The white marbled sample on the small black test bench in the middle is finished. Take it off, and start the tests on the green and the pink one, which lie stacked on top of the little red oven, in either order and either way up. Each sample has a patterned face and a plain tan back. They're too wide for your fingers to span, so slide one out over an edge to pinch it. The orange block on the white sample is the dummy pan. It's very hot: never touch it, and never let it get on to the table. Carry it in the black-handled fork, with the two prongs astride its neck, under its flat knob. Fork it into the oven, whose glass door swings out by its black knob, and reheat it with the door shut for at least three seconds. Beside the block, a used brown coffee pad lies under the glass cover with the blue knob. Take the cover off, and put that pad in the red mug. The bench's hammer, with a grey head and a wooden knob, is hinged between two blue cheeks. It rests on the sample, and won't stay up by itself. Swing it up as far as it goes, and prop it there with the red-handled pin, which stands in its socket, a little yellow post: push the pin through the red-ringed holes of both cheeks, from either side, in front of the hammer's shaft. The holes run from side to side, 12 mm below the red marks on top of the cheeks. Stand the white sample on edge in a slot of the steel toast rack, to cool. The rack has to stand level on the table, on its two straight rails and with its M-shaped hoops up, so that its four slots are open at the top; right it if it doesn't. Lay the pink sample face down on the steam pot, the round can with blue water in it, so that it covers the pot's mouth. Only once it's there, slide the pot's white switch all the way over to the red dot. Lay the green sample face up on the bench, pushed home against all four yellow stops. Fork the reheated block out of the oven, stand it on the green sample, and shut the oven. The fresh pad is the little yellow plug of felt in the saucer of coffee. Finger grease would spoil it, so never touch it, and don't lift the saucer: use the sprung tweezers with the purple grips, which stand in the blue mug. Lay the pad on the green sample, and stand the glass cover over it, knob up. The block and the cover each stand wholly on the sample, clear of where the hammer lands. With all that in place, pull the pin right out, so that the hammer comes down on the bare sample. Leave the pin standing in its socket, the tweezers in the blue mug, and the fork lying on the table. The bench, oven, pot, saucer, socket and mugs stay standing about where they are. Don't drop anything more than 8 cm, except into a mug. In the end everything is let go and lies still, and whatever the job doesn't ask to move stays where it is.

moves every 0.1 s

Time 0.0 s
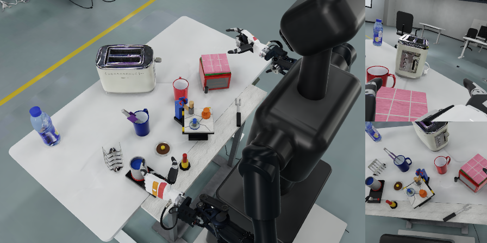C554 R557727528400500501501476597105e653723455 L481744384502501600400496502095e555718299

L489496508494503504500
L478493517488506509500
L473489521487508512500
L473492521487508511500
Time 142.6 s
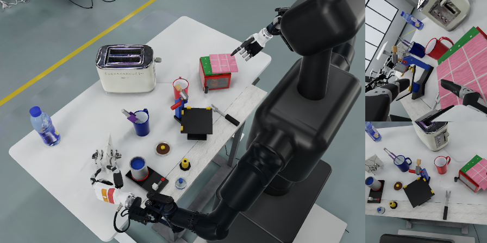C554 R562737517409524466499581559041e654672489 L432754382483498598402500483027e525725320

R511507501488514502500e505490498
R510505502489514501500
R509506501489514501500
R510508501489514502500
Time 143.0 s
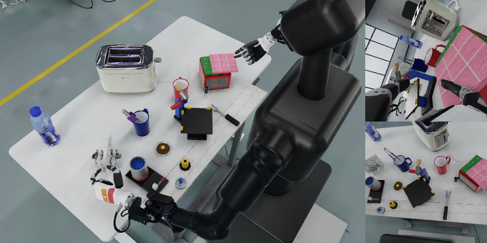C554 R566739518403517482507590544041e656669488 L432754382483498598402500483028e525725320

R511509501488515502500
R511510501488515501500
R510510500488514501500
R510510500488514502500
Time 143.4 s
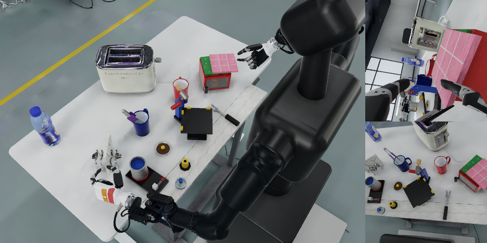C554 R570742519401512502512596524041e658669487 L432754382483498598402500483028e525725320

R510512501489514502500
R510514501489514501500
R510517500488514501500
R508518499489512502500
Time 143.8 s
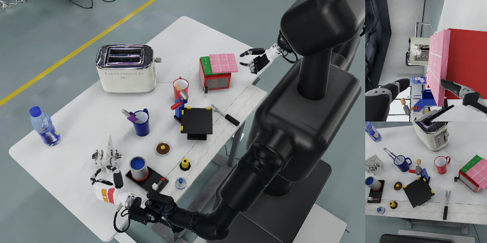C554 R573748519403511520512599505041e659671486 L432754382483498598402500483028e525725320

R507514500493508501500
R499509502497504500500
R494507503498503500500
R492504503
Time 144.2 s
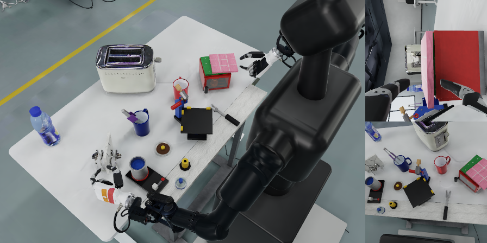C554 R573752520404512526512599498041e658674487 L432754382483498598402500483028e525725320

R492503503
R492502503499501501500
R493502503
R493503503499501501500
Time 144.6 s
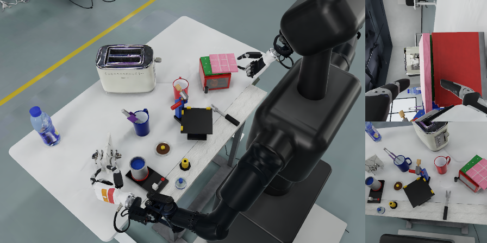C554 R571753521404512527511599497041e657676487 L432754382483498598402500483028e525725320

R494502501
R497500500
R499499501
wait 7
R494500500500501500500
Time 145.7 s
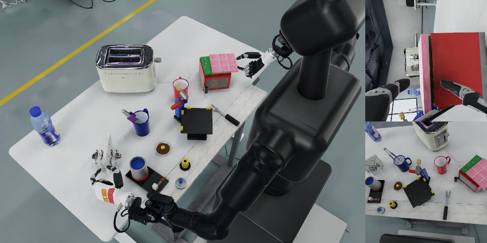C554 R570754521405512528511599497041e656677488 L432754382483498598402500483028e525725320

R490501500
R489500500500501500500
R494500500
R495500501
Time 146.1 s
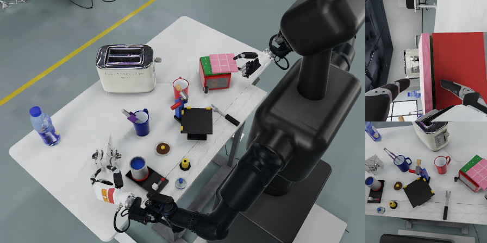C554 R566754522405512529511599496041e654679488 L432754382483498598402500483028e525725320

R494501501
R493501502
R493501502
R494501502
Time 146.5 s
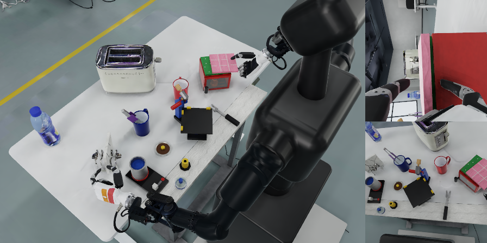C554 R563754522405512529511599496041e653680489 L432754382483498598402500483028e525725320

R497501501500500500461
R500501500500500500461
R501501500500500499495
R501501500500500499495
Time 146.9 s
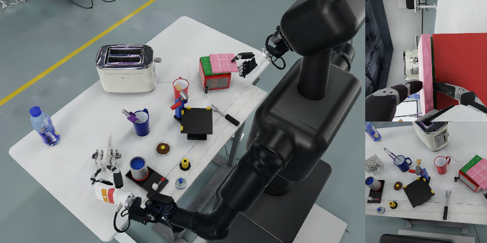C554 R563754523405512529511599496009e652681489 L432754382483498598402500483028e525725320

R500501500501500500495
R501501499
hold
R501501499
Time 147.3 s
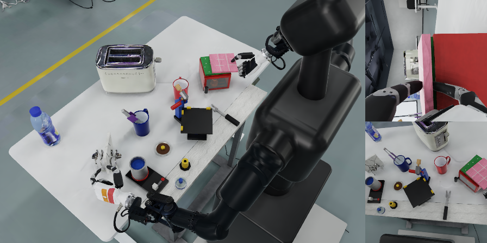C554 R563754523405511529511599497009e653680489 L432754382483498598402500483028e525725319

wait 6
R501489500 L504496497503501493500
R501477500 L508492495506502485500
R500473503507496498495 L510490493507502483506
R500476505514492497495 L511491494506502483506
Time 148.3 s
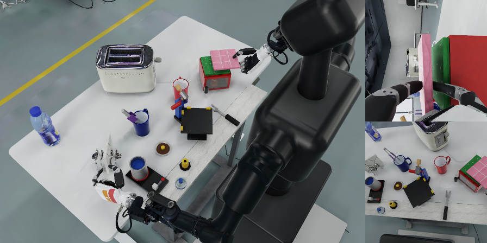C554 R564747523404512526514599504009e655675489 L435752381483493598404523485029e527723313

R499482506517491497495 L513491496506502483507
R499487505517491497495 L513490497507503483506
R497488505517492497495 L515491499507503483507
R496488506517492498495 L515490499506502483506
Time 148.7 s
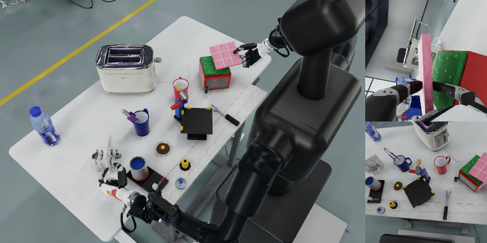C554 R564742525402512517517594531009e655672488 L441748381484486598413549492034e530721307

R494488506517492498495 L516490501506502483507
R493487505517492498495 L516491502506502484506
R490486504517492499495 L517491503506502483507
R490486504517492500495 L518491504507502483506
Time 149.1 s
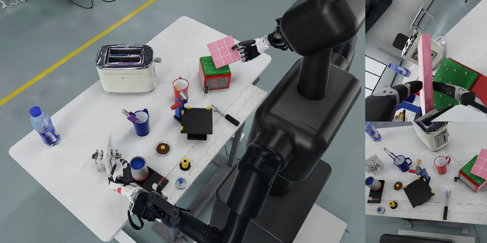C554 R561737528401512508514582556009e655671488 L448744382482480596428570501039e531718303

R489485503517492500495 L519490506507502483506
R487484502517492500495 L520492507506502483505e494485487
R485482501517492501495 L521491508507503483506e492482485
R485482500517491501495 L519490506505503484505
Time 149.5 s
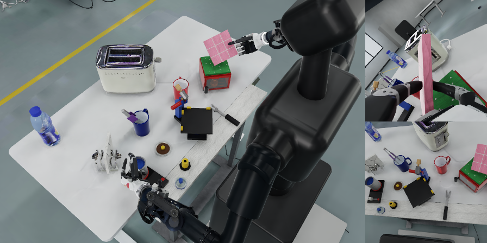C554 R556731529401512499507564576009e654670489 L457740385479475595450586512042e530714299

R484482498517491501495 L520490508506502483505
R483481497517492502495 L523491511507502483500
R482480495517492503495 L524492513507502483500e493487492
R482480494517492502495 L525491514507502482500e491485491
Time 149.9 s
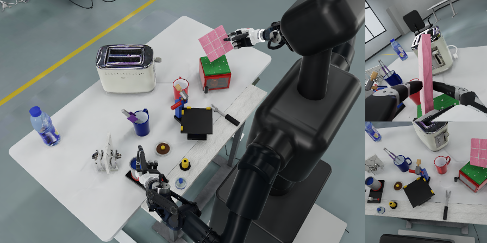C554 R550724528401511490495543590009e653671490 L467736391475470592475594524043e529712298

R482480493517492502495 L523490512505502484500
R481479491517491503495 L526490515506502484500
R481479489516491503495 L528491517507502483500e496497499
R481478488516491504495 L528491519507502482500e494495499
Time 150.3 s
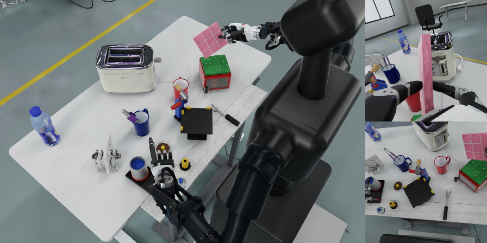C554 R543716524403512480482519597009e651672491 L479733397469469590501594533043e528710297

R481479487516492504495e495508502 L526491518506502484500
R482480486516492504495e495508502 L527490519507502485500
R489489490509495502495 L519494513505502490500e496499501
R489489490509495502495 L519494514504502490500e494497501
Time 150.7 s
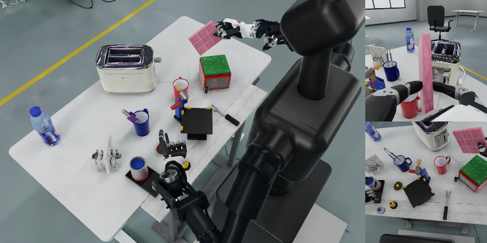C554 R537709519405513473472499596009e649674491 L488730404465468588520589541043e527711298

R485484486513493503495 L521492517504501488500
R487486488510495503495 L520493515505501490500
R489487487509495503495 L521493516505501490500e497503505
R487485483512493504495 L525493520505501487500e495503506
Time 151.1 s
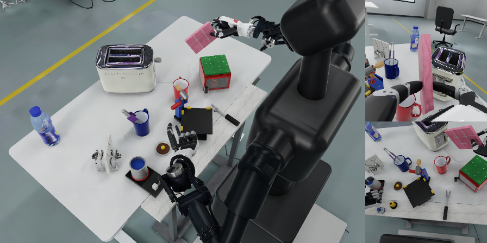C554 R532704514407515467465482592009e647674492 L498728411461469586536581546043e527714301

R488486485510494504495 L520492517505502490500
R487487483511494503495 L506490522503501494500
R485484479515492504495 L496488530502500496500
R489488485510494504495e496508501 L495489522e479499515
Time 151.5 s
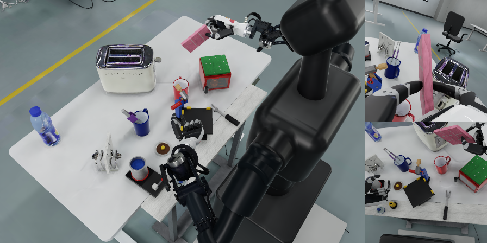C554 R527699506410517461457464583009e644676493 L501724420459469586544575549043e523717307

R490489485510494503495e496510500 L496494508e484491502
R488489479513493503495 L496499500
R485487473515491505495 L498501499
R485486471516490505495 Le490488496
